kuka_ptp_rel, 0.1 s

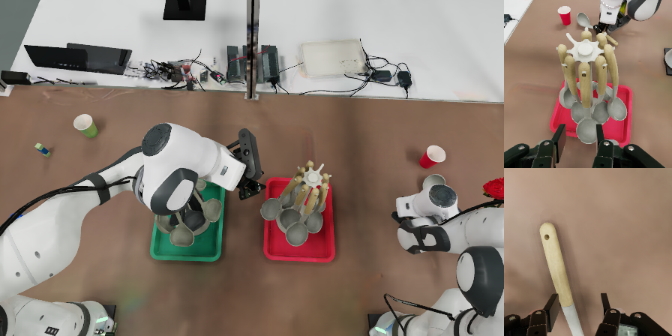R joints 61 8 -72 -160 -22 172 -125, 407 -620 67, 14 -20 -97, 69 72 -5, 50. L joints -12 -6 -42 -113 -27 139 43, 368 -37 447, 13 -58 -81, -98 -18 -2, 37. Camera 25 -16 1267, 42 0 -91, 4 -100 2

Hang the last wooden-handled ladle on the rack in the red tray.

R: PTP_REL {A1 -4.21, A2 0.52, A3 3.23, A4 -0.64, A5 0.78, A6 2.02, A7 -3.00}
R: GRIP(50.1)
L: GRIP(37.0)
